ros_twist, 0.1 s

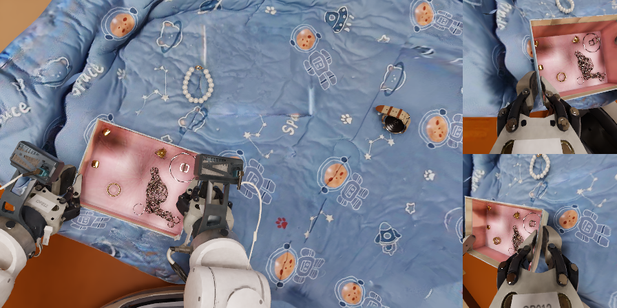R 413 -20 54, 73 11 -67, -9 -96 -26, 8. L 423 186 49, 67 -44 -60, -48 -87 10, 5. Camera 303 9 871, 19 -10 -98, -2 -99 10

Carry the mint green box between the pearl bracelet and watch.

right_twist: {linear: {x: -0.012, y: 0.001, z: 0.076}, angular: {x: 0.05, y: 0.44, z: 0.02}}
right_gripper: {position: 0.001}
left_twist: {linear: {x: -0.015, y: 0.001, z: 0.084}, angular: {x: 0.06, y: 0.39, z: -0.01}}
left_gripper: {position: 0.000}
